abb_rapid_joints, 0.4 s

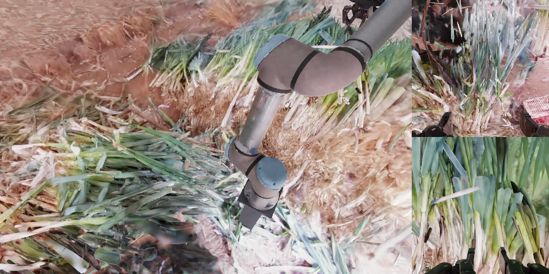R joints -19 -78 56 -80 -87 -196, -55 -1069 910, -1 -21 -98, -100 4 0, 34. L joints 71 -127 111 -104 -81 -15, 376 503 854, 52 -2 -85, 3 100 0, 88. Camera 24 8 1361, 30 -52 -80, -87 -50 0
T_ROB_R: MoveAbsJ [-18.7,-77.8,55.9,-80.0,-86.8,-195.7], vmax, fine, tool0;
T_ROB_R: g_MoveTo 33.9;
T_ROB_L: MoveAbsJ [71.0,-127.2,111.4,-103.6,-81.1,-14.7], vmax, fine, tool0;
T_ROB_L: g_MoveTo 87.5;

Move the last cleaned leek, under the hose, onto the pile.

T_ROB_R: MoveAbsJ [-18.4,-78.0,56.0,-80.0,-86.7,-195.5], vmax, fine, tool0;
T_ROB_R: g_MoveTo 33.6;
T_ROB_L: g_MoveTo 87.6;
